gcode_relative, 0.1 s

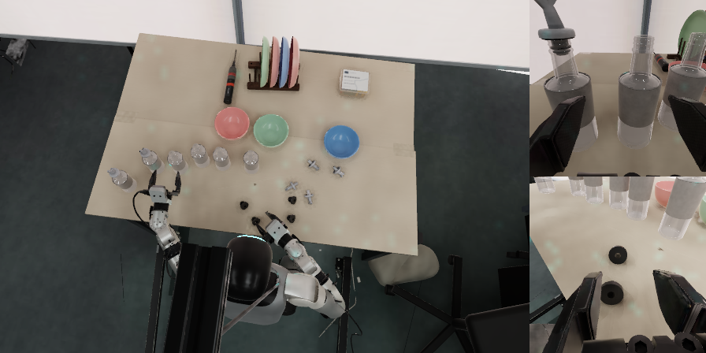R 209 -1 67, 57 76 -30, 80 -60 3, 44. L 308 343 108, 100 6 -1, 6 -100 0, 72. Camera -32 -43 1367, 29 4 -96, 15 -99 0

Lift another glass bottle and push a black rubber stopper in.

T1 G91 G1 X-0.7 Y0.7 Z-1.9 A-0.3 B0.1 C0.0 S44.1
T2 G91 G1 X1.0 Y-1.7 Z-0.6 A0.0 B0.0 C-0.6 S71.9
